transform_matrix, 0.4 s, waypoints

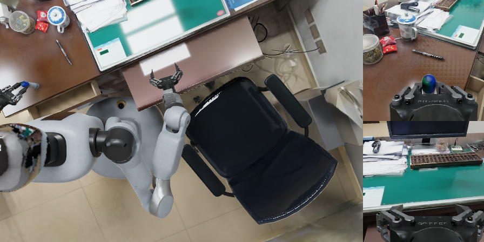R 300 -342 176, 78 22 -58, 27 -96 0, 102. L 225 312 129, 61 -47 -64, -61 -80 0, 27. Camera 132 -467 1597, -6 3 -100, -1 -100 -3
right matrix: 0.561 0.270 0.783 0.300 0.158 -0.963 0.219 -0.342 0.813 0.000 -0.583 0.176; gripper: 0.102
left matrix: 0.513 -0.607 0.607 0.225 -0.389 -0.795 -0.465 0.312 0.765 0.002 -0.644 0.129; gripper: 0.027

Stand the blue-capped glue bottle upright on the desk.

left matrix: 0.511 -0.608 0.608 0.226 -0.390 -0.794 -0.466 0.312 0.766 0.001 -0.643 0.117; gripper: 0.000
